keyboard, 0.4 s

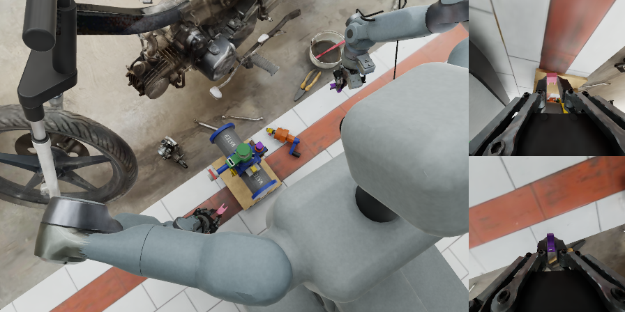R 391 1292 595, 1 99 -16, -95 -4 -32, 14. L -55 1269 128, 36 87 33, -76 7 65, 19. Camera 1376, 0 97 25, 100 0 0

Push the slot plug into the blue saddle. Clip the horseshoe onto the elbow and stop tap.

R> a50 r38 s80 k9 e18 j2 x14 L> d9 r97 w22 k13 q25 l9 x19
